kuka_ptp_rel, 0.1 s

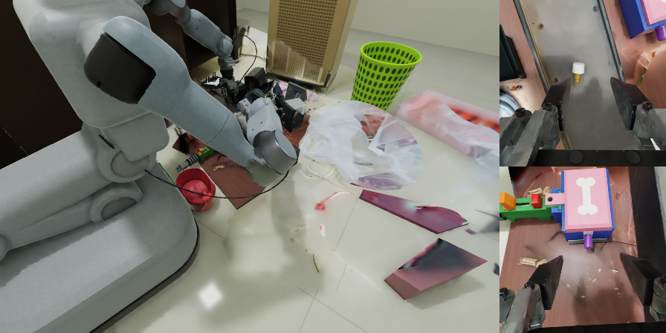R joints -23 62 -41 81 7 -26 -48, 410 56 136, -1 55 -83, 100 6 2, 61. L joints -20 -65 123 -38 -59 -28 54, 551 287 147, -11 -31 -95, -96 26 2, 41. Camera -97 -660 893, 43 53 -74, 77 -63 0

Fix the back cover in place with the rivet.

R: GRIP(59.9)
L: PTP_REL {A1 0.55, A2 -0.48, A3 -0.05, A4 1.36, A5 -0.05, A6 -0.65, A7 0.57}
L: GRIP(42.1)
